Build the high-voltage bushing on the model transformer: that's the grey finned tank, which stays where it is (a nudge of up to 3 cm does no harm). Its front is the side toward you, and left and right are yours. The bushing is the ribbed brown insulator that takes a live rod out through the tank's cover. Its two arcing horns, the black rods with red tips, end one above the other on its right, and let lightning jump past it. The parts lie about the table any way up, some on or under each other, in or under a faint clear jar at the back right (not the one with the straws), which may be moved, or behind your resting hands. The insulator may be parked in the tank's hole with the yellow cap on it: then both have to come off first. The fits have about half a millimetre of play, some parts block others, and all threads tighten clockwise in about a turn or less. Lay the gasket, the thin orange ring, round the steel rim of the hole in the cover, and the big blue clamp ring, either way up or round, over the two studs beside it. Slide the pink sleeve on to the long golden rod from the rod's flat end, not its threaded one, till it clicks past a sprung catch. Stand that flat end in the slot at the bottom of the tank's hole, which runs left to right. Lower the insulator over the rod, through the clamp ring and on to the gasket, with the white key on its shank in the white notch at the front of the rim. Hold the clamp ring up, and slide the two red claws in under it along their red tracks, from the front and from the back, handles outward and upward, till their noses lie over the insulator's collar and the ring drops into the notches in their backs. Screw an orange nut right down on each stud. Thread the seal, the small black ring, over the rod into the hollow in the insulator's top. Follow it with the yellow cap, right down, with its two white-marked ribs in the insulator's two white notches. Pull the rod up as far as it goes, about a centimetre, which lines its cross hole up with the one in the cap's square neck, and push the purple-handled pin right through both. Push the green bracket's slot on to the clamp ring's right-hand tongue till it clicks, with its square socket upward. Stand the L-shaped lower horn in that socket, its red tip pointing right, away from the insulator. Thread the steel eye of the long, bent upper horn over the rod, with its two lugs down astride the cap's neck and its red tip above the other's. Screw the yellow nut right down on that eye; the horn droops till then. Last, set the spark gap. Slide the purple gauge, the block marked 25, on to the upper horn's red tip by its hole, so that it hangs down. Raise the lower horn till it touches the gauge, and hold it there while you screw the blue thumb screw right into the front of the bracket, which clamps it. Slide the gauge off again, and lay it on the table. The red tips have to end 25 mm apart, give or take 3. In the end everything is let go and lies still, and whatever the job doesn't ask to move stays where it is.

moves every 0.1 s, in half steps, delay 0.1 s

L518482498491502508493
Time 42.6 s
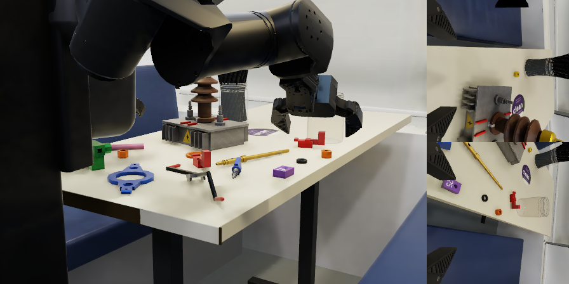C512 R556550501524560577595500470108e478499391 L448556601552560560576499435108e363538507

L538466496484504516494
L563428504478502522483e517490780
L546440510485504520486e489468741
L560418500472506531490e470394821
L573390501472506531485e480348843
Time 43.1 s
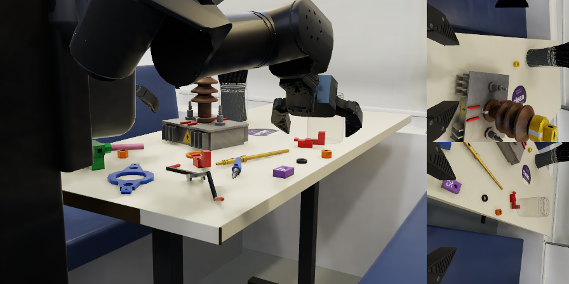C512 R556550501524560577595500470108e478499391 L458553599552566555574498432094e368543524

L577378504473504535489e499300846
L569388509484500530480e527318781
L559400520501494523485e552356699
L565408521522496497478e550424599
L582412503536506471484
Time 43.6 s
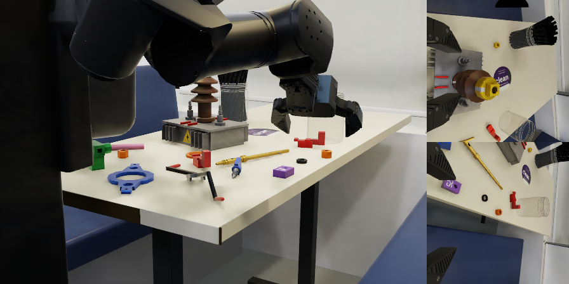C512 R556550501524560577595500470108e478499391 L482526598553569549569498428070e373520574

L562444488525508473486
L539468486515504483492
L517488493507502493500e498500501
L506500491e492492506
hold
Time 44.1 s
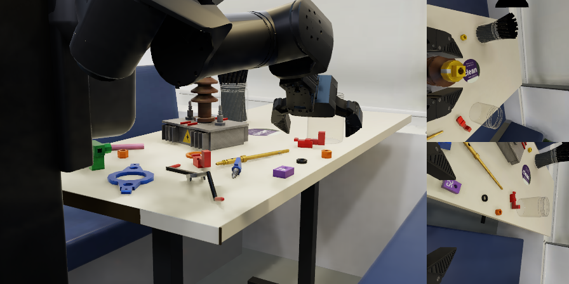C512 R556550501524560577595500470108e478499391 L493515598564551558567500426053e378521576

hold
hold
L512510507500500500489
L522518514502498499489
L529526522500498500488
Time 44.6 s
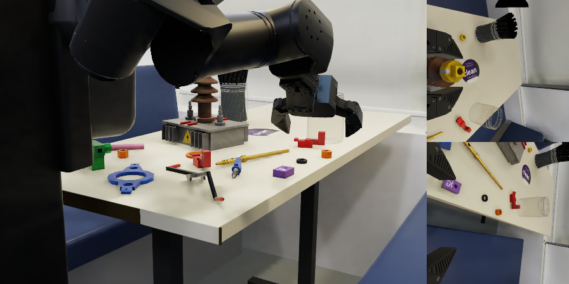C512 R556550501524560577595500470108e478499391 L494515599564550558567501426048e378521576

L532530522498500501493
L518518517
L506506506
L502500499500500500471
L502500499500500500471
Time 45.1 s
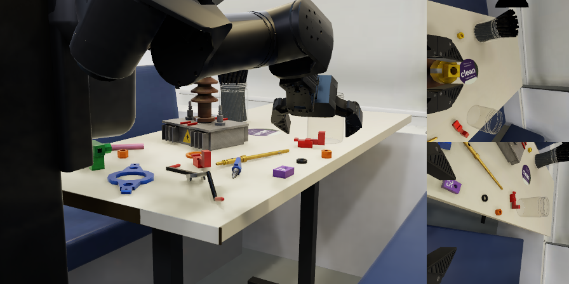C512 R556550501524560577595500470108e478499391 L499519602564550559568500426036e381523576

L502500499500500500478
L502502499500500500487
L502502499500500500487
L500502500500500500487
L500492500
L500484500
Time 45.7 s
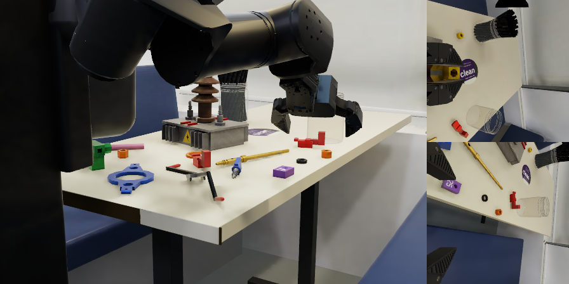C512 R556550501524560577595500470108e478499391 L499519602564550559568501426024e381523576

L500476500
L501472502
L501472502e505478518
L501472502e502476521
L501484504
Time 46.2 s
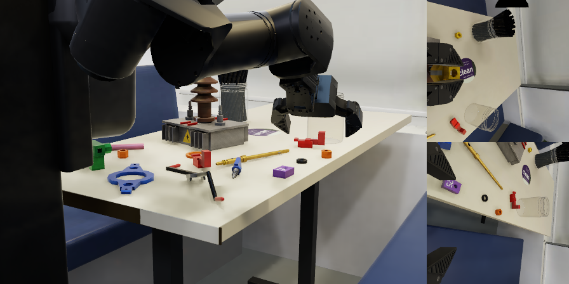C512 R556550501524560577595500470108e478499391 L499514602564550558567500426024e383520578

L501492504
hold
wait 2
R501498523500498500500 L488488518
R503498544500496500500 L479476533
R493488587504490499500e602536501 L458454562
